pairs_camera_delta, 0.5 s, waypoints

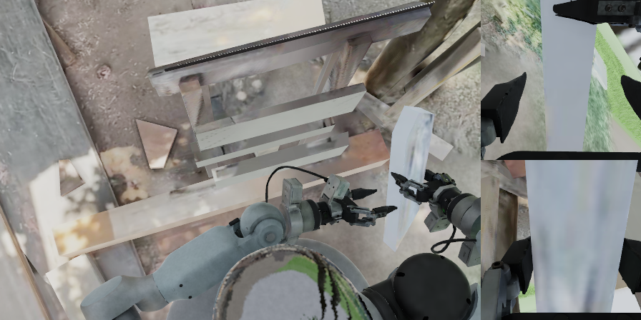R 375 29 1081, -31 -38 87, -95 16 -27, 59. L 327 89 1082, 95 -16 26, 30 38 -87, 82. Camera 1492, 0 -23 -97

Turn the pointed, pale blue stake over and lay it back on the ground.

R: rotation rx=+0.0 ry=+0.0 rz=+0.1 grip=-40 | L: position x=+36 y=-5 z=+14 rotation rx=-0.1 ry=-0.5 rz=+0.2 grip=+1
